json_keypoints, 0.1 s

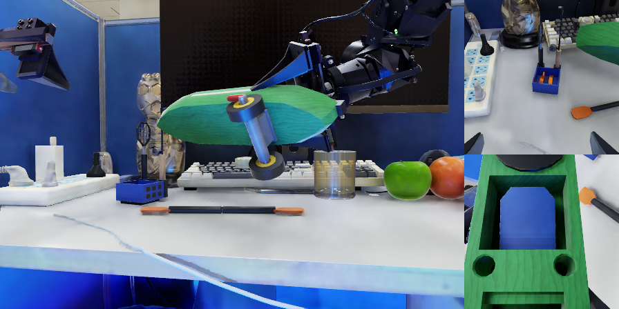R 441 -65 145, -3 94 -35, 39 -31 -87, 76. L 392 220 179, 90 -25 -35, -26 -96 2, 75. Camera -33 -16 111, 100 0 -4, 0 -100 0
{"right": {"points": [444.9, -176.9, 187.2, 422.6, -49.6, 186.7, 459.9, -79.6, 103.5]}, "left": {"points": [284.1, 250.7, 220.8, 380.0, 174.6, 179.8, 404.9, 266.2, 178.1]}}

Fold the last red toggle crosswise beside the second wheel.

{"right": {"points": [439.1, -160.8, 210.4, 411.3, -43.5, 185.8, 442.9, -57.5, 143.6]}, "left": {"points": [283.3, 251.9, 220.5, 379.6, 175.5, 181.1, 404.4, 267.6, 178.5]}}
